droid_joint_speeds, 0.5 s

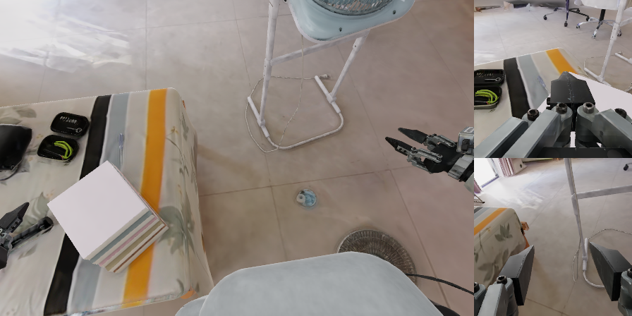R joints -137 41 119 125 85 -35 -37, 362 -370 255, 81 48 -34, 44 -88 -17, 54. L joints 137 -54 -124 -120 -73 27 53, 299 448 276, 88 -39 -27, -40 -92 2, 0. Camera 105 47 788, 42 -6 -90, -14 -99 0

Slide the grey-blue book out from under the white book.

[-0.24, -0.40, 0.03, 0.05, 0.40, 0.03, 0.40, 0.48, 0.12, -0.02, 0.13, 0.09, 0.39, -0.38, 0.24, 1.00]
